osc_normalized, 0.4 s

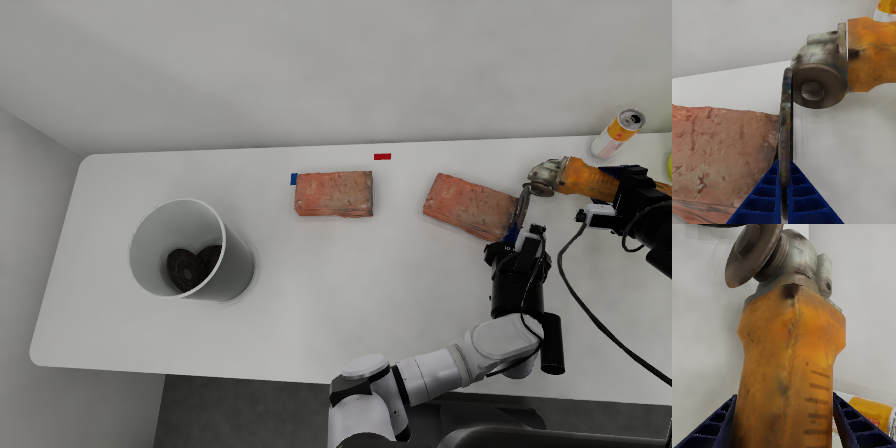R 506 -215 95, 71 29 -65, 68 -1 74, 66. L 421 -52 75, 91 -20 -37, -22 -97 -1, 6. Camera 152 197 924, 31 16 -94, 4 -99 -16

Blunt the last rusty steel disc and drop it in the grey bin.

[-0.009, -0.003, -0.042, 0.021, 0.165, -0.040, 0.56, 0.000, 0.000, 0.000, 0.000, 0.000, 0.000, 1.00]
